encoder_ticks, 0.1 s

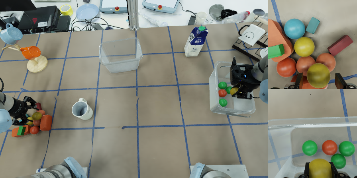R joints 61 -91 121 -122 -90 -108, 441 -470 134, 0 -1 -100, 98 -21 1, 36. L joints -47 -88 -132 -49 89 -34, 374 536 79, 0 0 -100, 97 -24 0, 58. Camera 176 -21 795, 41 4 -91, -2 -100 -5
2737,1010,3430,663,1022,823,36,1508,1042,545,1495,3065,1666,58

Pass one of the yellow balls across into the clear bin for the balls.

2732,1008,3468,628,1022,818,0,1507,1012,527,1543,3064,1667,58
